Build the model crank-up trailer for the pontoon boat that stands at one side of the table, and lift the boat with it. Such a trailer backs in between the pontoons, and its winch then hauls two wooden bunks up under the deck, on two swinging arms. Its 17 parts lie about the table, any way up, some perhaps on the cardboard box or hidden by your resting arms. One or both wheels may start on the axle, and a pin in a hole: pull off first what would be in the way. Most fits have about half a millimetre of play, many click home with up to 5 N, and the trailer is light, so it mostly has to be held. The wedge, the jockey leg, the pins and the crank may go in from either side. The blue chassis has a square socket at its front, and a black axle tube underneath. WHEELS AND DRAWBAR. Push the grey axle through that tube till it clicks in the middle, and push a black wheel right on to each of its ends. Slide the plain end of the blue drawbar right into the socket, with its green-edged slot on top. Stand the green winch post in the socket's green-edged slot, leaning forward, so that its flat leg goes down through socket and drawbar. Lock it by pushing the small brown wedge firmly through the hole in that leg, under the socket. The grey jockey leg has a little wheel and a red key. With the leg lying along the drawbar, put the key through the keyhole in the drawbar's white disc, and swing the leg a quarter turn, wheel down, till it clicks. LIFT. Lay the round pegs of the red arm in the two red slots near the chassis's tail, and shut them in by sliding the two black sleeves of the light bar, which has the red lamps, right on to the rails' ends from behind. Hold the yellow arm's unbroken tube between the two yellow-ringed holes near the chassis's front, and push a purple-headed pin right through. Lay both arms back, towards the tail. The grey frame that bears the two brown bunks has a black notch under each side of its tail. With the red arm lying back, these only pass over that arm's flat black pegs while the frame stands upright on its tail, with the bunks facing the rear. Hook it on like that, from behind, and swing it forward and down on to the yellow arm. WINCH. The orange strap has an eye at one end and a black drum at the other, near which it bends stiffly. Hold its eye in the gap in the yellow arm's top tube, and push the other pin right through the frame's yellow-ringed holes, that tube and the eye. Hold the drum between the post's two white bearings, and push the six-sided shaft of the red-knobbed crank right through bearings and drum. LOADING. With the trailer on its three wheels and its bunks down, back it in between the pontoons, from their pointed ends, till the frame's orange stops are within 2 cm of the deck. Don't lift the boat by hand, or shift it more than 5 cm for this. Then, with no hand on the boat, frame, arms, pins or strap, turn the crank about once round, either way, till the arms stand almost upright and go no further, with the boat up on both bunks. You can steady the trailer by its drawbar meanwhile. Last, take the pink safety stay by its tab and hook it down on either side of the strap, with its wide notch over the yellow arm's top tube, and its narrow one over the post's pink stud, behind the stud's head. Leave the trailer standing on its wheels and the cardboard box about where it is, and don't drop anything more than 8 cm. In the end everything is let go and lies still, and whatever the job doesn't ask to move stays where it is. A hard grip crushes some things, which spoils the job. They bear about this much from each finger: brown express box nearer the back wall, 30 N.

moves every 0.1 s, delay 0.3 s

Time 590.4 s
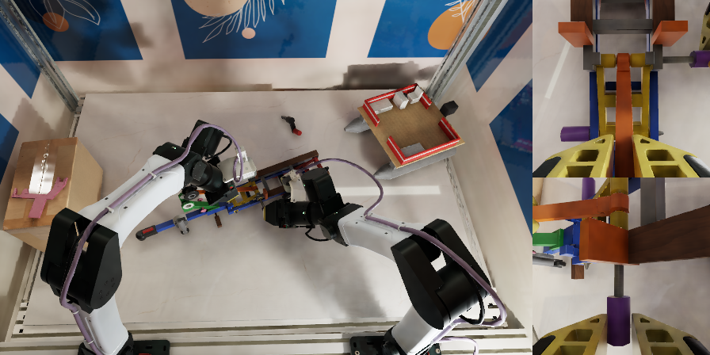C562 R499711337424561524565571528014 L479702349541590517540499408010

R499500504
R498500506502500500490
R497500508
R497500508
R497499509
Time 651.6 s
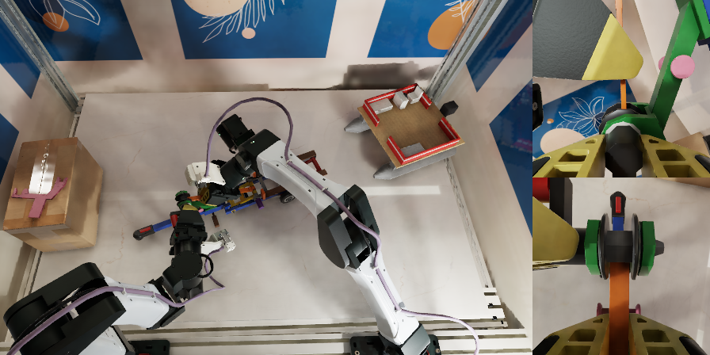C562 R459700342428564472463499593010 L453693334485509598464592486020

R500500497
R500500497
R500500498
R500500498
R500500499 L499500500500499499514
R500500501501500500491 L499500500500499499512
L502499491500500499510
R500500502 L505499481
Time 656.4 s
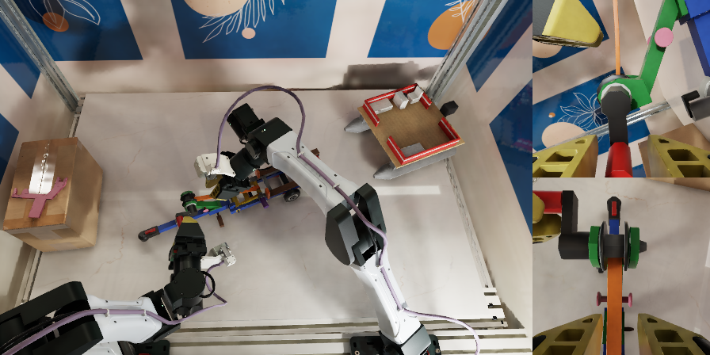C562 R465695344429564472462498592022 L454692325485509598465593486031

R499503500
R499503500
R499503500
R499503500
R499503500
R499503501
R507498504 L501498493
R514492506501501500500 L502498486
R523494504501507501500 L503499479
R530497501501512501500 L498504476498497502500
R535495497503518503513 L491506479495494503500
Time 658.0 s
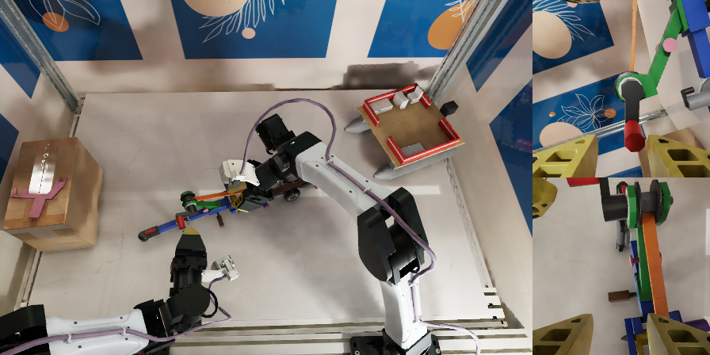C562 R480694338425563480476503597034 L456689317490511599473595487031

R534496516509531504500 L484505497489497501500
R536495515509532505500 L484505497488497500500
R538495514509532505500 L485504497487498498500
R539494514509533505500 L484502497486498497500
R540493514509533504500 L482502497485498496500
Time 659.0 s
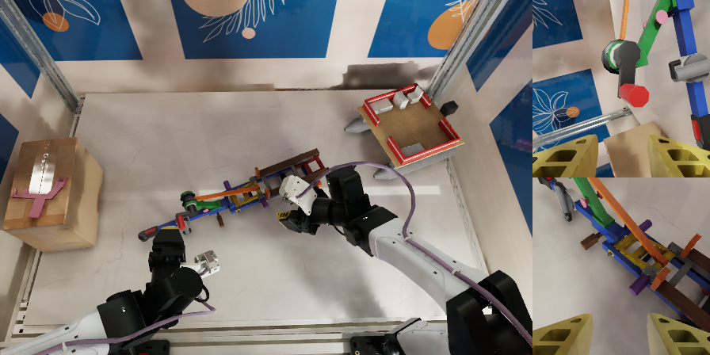C562 R509693333426557535540496592034 L448685316490535593491593465033

R548494510507534504500 L482509499478501489500
R549494509508535504500 L484511498477502488500
R551496508507535504500 L487514498477504487500
R552497507507535504500 L490515499477506486500
R553498507506536504500 L493517500477507485500
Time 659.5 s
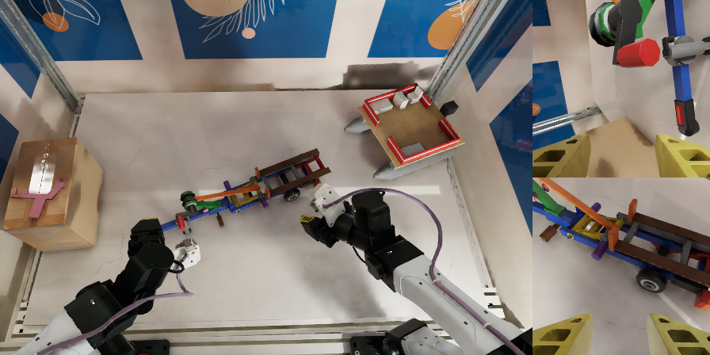C562 R524693331439553559568496573034 L439686318492553584508585447041

R554499504506536504500 L496517501477508484500
R555501502505536504500 L499519501477509484500
R558504500503536503500 L500520501477509483500
R556507499502534503500 L502518500478508482500
R554508497501533503500 L502517501479507481500
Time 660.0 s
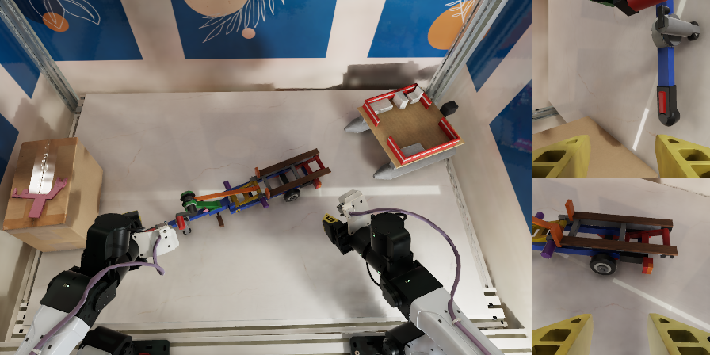C562 R539691331460546579588497547034 L430690320501572570526567431041

R547509497501529502500 L503517500479506481500
R541508497501525501500 L503518499479505480500
R531508499501519500500 L504516498480505480500
R523508500501515499500 L504515497480504481500
R517507500501512499500 L506511494484504484500
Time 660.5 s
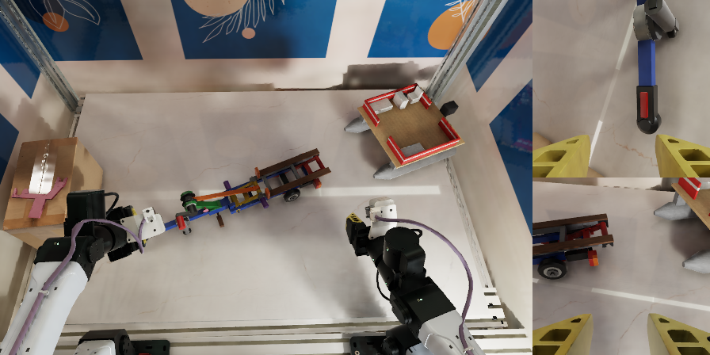C562 R554690329483543589598501518034 L425698324518585549536541416041

R515506501502510499500 L507509492485504486500
R514506501502509499500 L507508491486503487500
R513505501502508499500 L505509492486503487500
R511501502503507499500 L505509491486502488500
R508495503504506500500 L505508491486502488500
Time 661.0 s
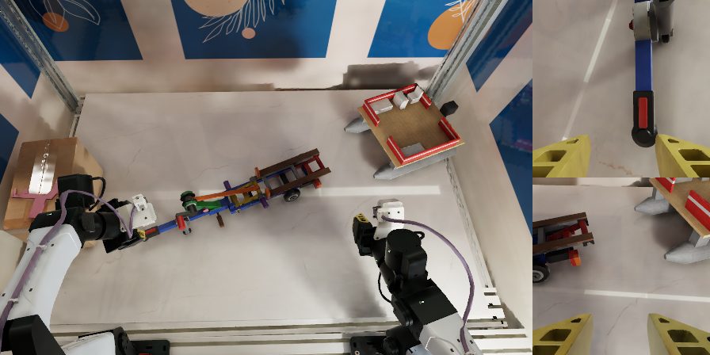C562 R558692329491544589600501510034 L424703327532588535540521411041

R505493504504504500500 L505507491486502488500
R502493503504502501500 L505506490487501489500
R501496502 L506504488489501491500
L507501487491501492500
L507500487492501493500
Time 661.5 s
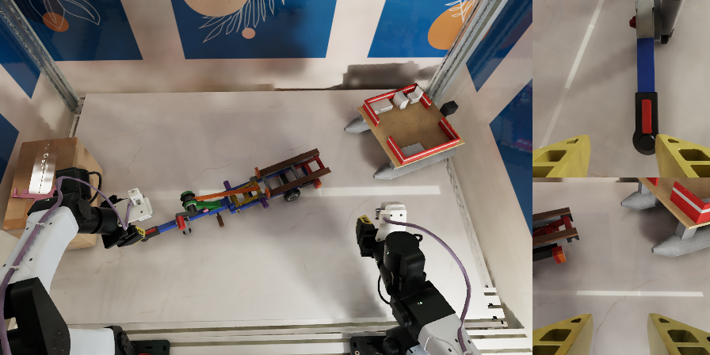C562 R561693329497544590600500503034 L423707329540587527541509409041

L506500488492501494500
L505501489492501495500
L505502489493501496500
L503502491495501497500
L502501493497500499500
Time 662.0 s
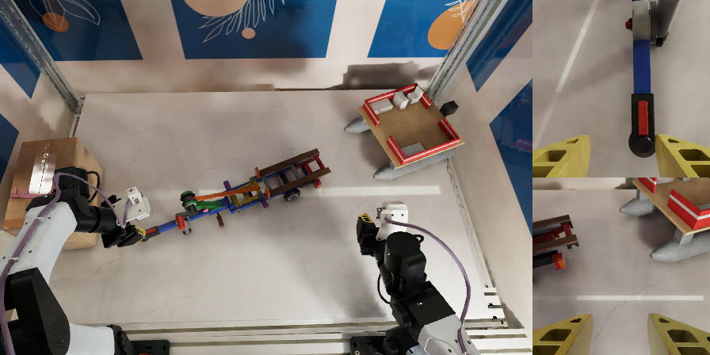C562 R561692329497542591600501503034 L424707328544586524541504409041

L501501496
hold
hold
hold
L504507501
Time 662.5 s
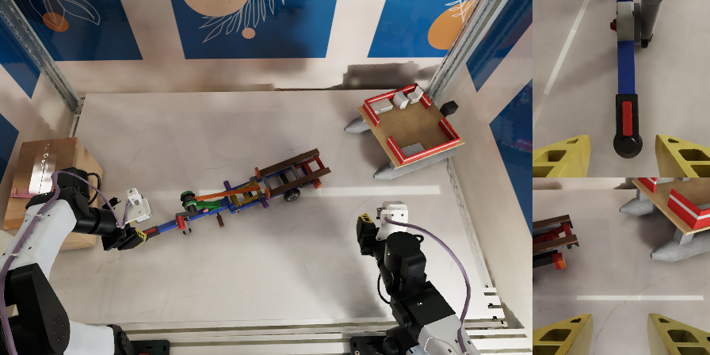C562 R561692329497542591600501503034 L425707325547586519540498408041

L508513503500501501500
L508513503
L509517504
L507517506
L507518506
L506516507
L504513507
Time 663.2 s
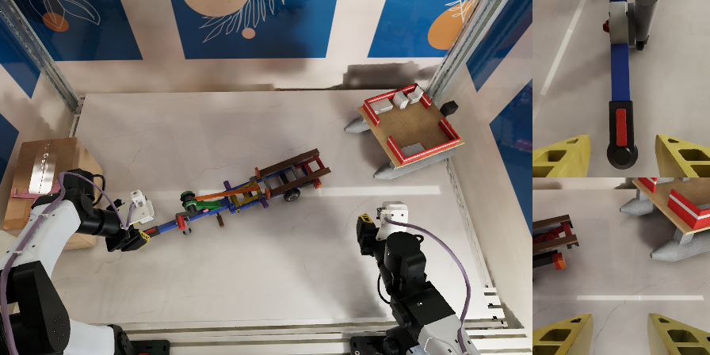C562 R561692329497542591600501503034 L427709325548586518539497408041

L504512507501499502500
L504513507
L505514506
L504515506
L503512505
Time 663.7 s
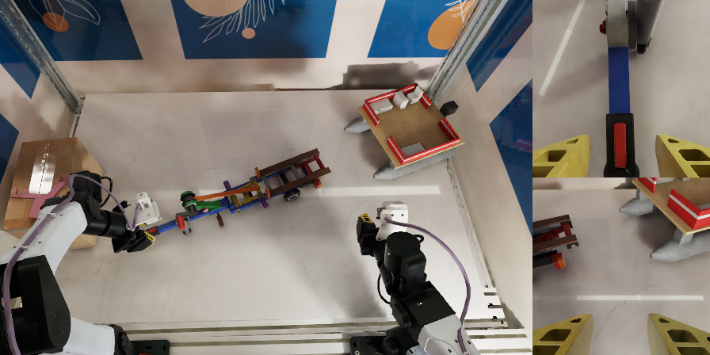C562 R561692329497542591600501502034 L429713326548586517540497408041

L501510505
L500508504502499502500
L500507503
L500507503
L500507503
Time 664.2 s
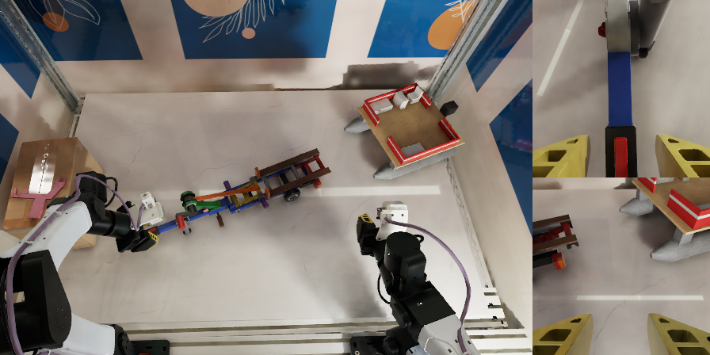C562 R561692329497542591600501502034 L430715326548586517540496408041

L500506503
L500504502
L499502502
L499501501
hold
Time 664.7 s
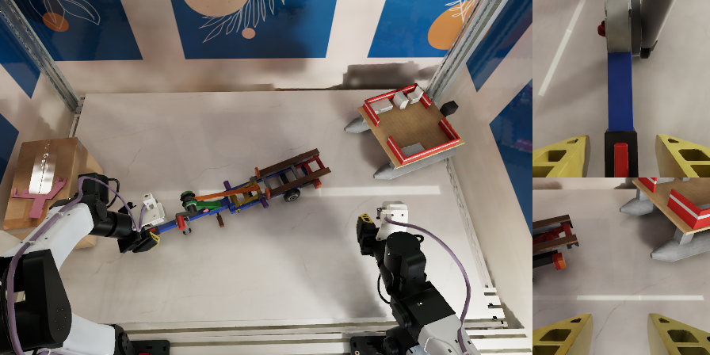C562 R561692329497542591600501503034 L430716327548586518540497408041

hold
hold
hold
L500500499500500500460
L500500499500500500460
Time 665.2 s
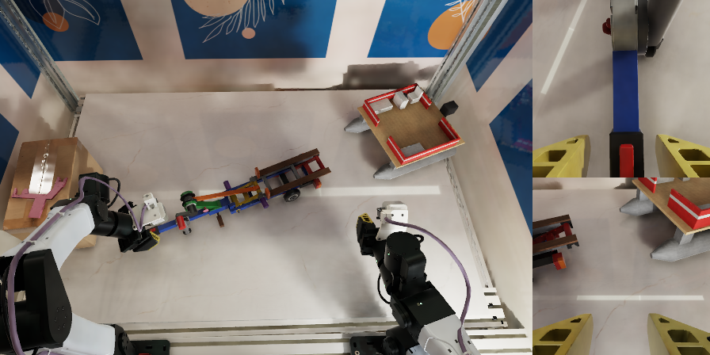C562 R561692329497542591600501503034 L430717327546587519541498409041

L500500499500500500482
L500500499500501500483
L500500499500501500483
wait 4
L505496496501499501509
L511492493501497502500
L521492487501494502500
L527493483500491502500
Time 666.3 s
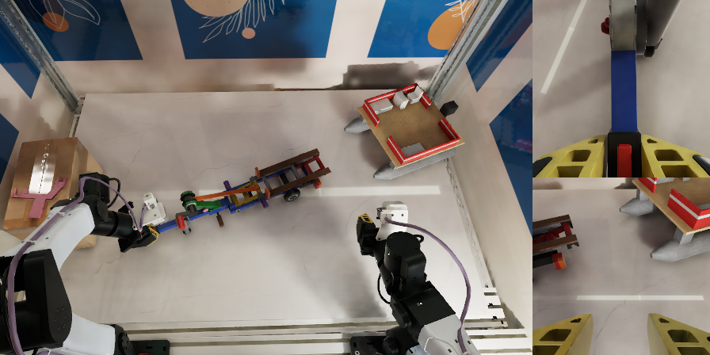C562 R561692329497542591600501503034 L430717327546587519541498409018

L532494487500490501500
L534494493500490500500
L533494506500492499500
L531494515501494499500
L526494524501498499500
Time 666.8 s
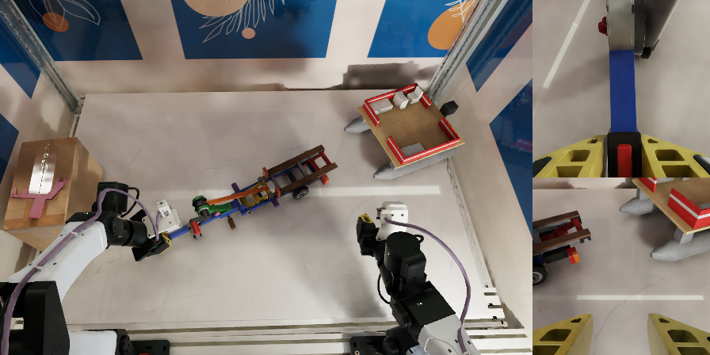C562 R561692329497542591600501503034 L440716322543588522546500411019

L523494532501500499500
L520493538501503499500
L519492539503504499500
L518491539503505499500
L517491535503506499500
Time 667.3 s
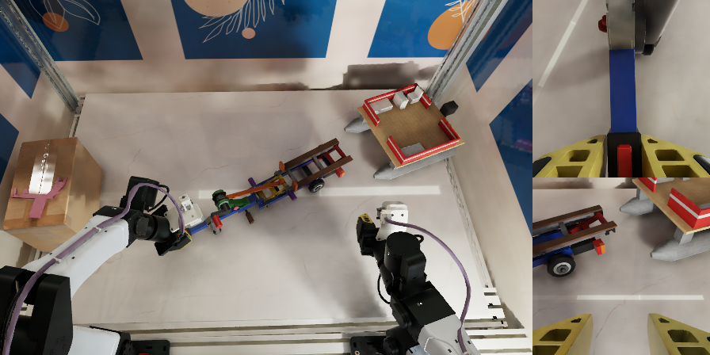C562 R561692329497542591600501503034 L451717327542588520547497412019

L513492529503505499500
L512492523503504499500
L511492519502503499500
L511492518502503499500
L510492518502502499500
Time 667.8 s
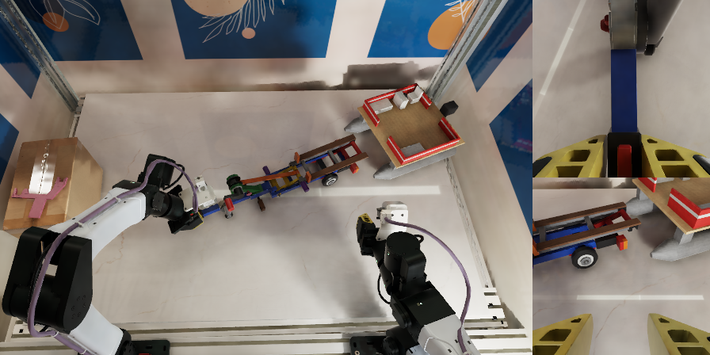C562 R561692329497542591600501503034 L457717338544588518542497409018

L509492516502502499500
L508492514502502499500
L508494513503501498500
L508496512503501497500
L508498512503501497500
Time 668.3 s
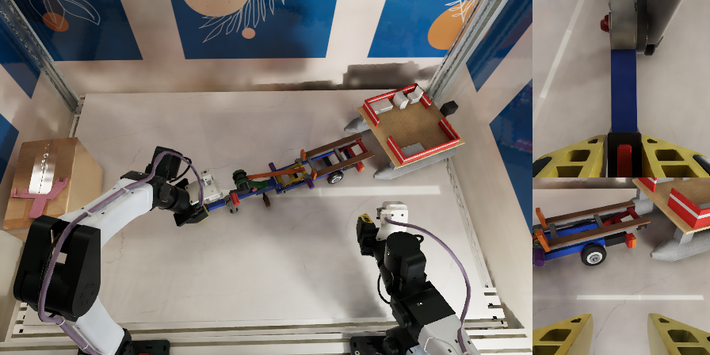C562 R561692329497542591600501503034 L460717342544588516539497408018

L507498512503501497500
L506497511503500498500
L505497511503500498500
L505497510503500498500
L505497510503500498500
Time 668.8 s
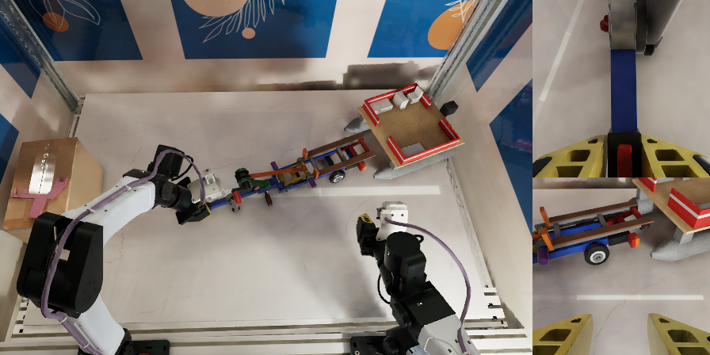C562 R561692329497542591600501503034 L461717343545588516538497408018

L505497510503500498500
L504497510503500499500
L503497509503500499500
L501497508503500499500
L500497506
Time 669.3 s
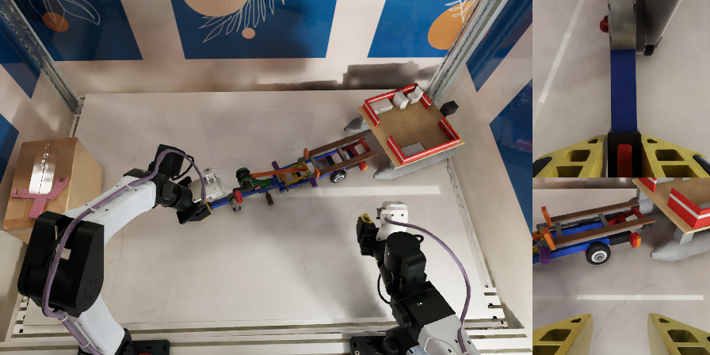C562 R561692329497542591600501503034 L462717344546587516538497407018

L499497505
L499498505
L500498504
L500498502
L500498502
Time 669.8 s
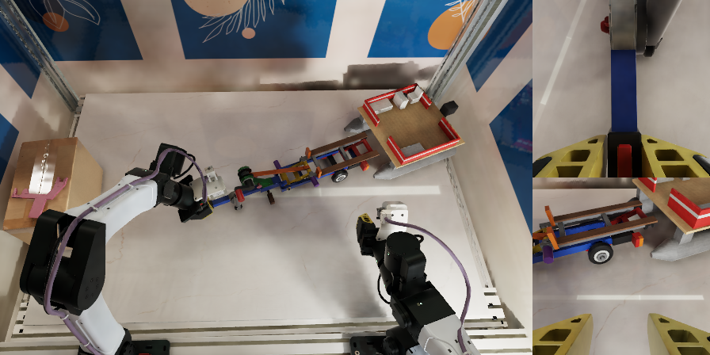C562 R561692329497542591600501503034 L463717345547587517537498407018

L500498501
L500498501
L500498501
L500498501
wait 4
L504496497500499501500
L508493494499499502500
L513493490499496502500
L518493485499494502500
L521494484499492501500
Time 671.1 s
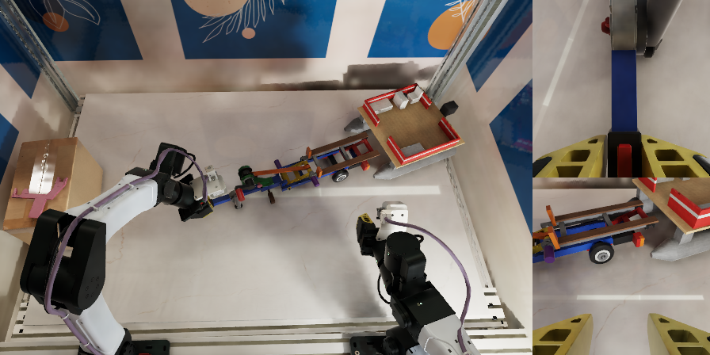C562 R561692329497542591600501503034 L463717346547587517537499407018

L522495483498492500500
L521496489498493500500
L521496496498495500500
L521495502499496500500
L522496507
